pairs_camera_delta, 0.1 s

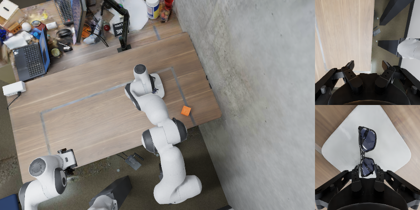R -103 -143 1507, 0 21 98, -43 88 -19, 42. L -484 315 1134, -1 20 98, 36 91 -18, 85. Camera 1477, 0 -21 -98

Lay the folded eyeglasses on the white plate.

R: position x=+0 y=+0 z=+0 rotation rx=+0.0 ry=-0.1 rz=+0.0 grip=+30
